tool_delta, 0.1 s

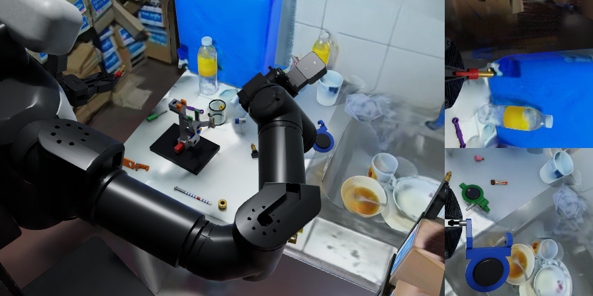R 171 824 776, 38 83 40, 52 17 -84, 6. L -314 920 1066, 67 28 69, 72 1 -70, 5. Camera 1068, 0 76 65, 100 0 0

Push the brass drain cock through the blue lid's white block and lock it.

R497443494501497517494 L531503515505522531495
